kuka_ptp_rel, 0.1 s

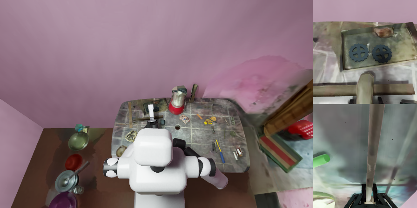R joints -8 32 -37 -126 136 -51 -74, 201 -37 15, 4 41 -91, -100 9 0, 12. L joints -15 3 38 -90 -62 41 69, 479 57 25, 57 7 -82, 12 -99 0, 50. Camera -165 -9 1294, 54 2 -84, 0 -100 -2

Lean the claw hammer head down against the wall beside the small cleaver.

R: PTP_REL {A1 2.02, A2 1.03, A3 -0.37, A4 -0.89, A5 -0.35, A6 -0.36, A7 -2.03}
R: GRIP(0.0)
L: PTP_REL {A1 -0.01, A2 -0.33, A3 -0.50, A4 -1.11, A5 -0.73, A6 1.09, A7 1.40}
L: GRIP(50.3)
